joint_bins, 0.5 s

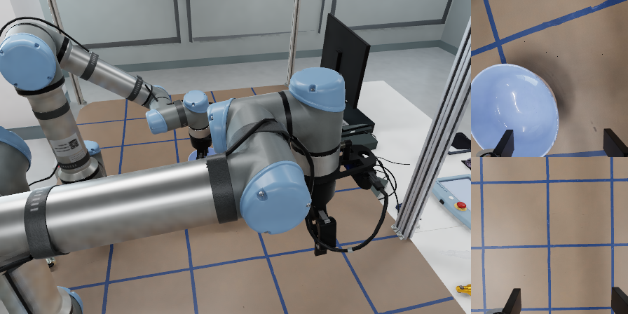R joints 87 -87 80 -89 -90 -2, 545 -267 396, 10 -1 -100, -1 -100 1, 88. L joints -81 -85 -132 -46 104 24, 410 370 117, 7 26 -96, -24 -93 -26, 88. Camera 315 -687 915, 16 79 -59, 98 -20 0

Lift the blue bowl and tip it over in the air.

128 128 128 128 128 128 255 132 120 122 144 126 132 92
